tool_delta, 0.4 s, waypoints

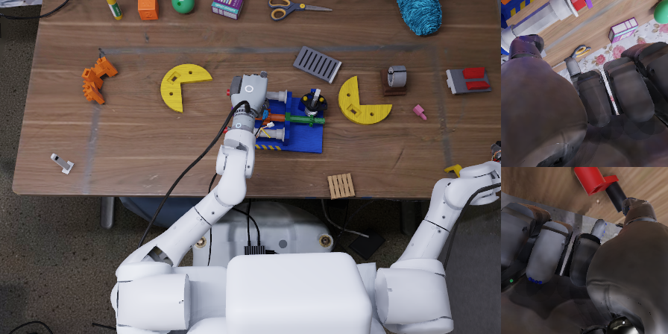R 704 1219 426, 5 92 39, -99 0 12, 30, tips -58 -148 230, -55 -185 229, -25 -142 130, -7 -151 124, 12 -154 121. L 35 1152 568, 6 90 42, -19 -41 89, 35, tips -55 143 227, -55 188 228, -20 146 129, -1 148 123, 18 153 118. Camera 1279, 0 96 29, 100 0 0

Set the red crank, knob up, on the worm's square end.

R520498545501500497503i500500500 L500500500500500500502t500501500
